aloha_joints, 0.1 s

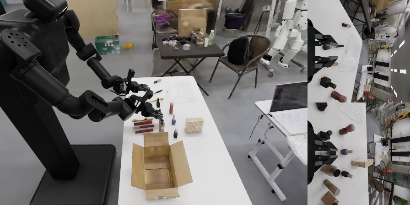R joints -44 -8 91 -59 -77 -12 -53, 536 10 76, 84 -1 -54, -1 -100 0, 12. L joints -4 36 -50 -83 47 -26 53, 446 295 90, 88 35 -32, 39 -92 6, 33. Camera 492 -793 860, 0 77 -64, 100 -1 0
[-0.076, 0.633, -0.868, -1.440, 0.820, -0.452, 0.926, 0.31, -0.766, -0.136, 1.592, -1.031, -1.345, -0.216, -0.926, 0.12]

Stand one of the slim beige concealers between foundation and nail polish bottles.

[-0.095, 0.668, -0.829, -1.445, 0.910, -0.400, 0.919, 0.31, -0.761, -0.133, 1.595, -1.024, -1.342, -0.220, -0.923, 0.00]
